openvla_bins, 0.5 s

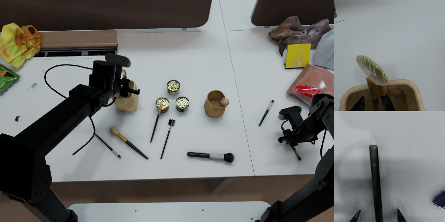R 456 113 879, 0 47 88, 97 -23 12, 31. L -159 -103 863, 18 -29 94, 96 27 -10, 20. Camera 849, 0 -45 -89

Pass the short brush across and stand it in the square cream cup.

128 128 129 129 128 129 0 127 128 128 128 128 128 60
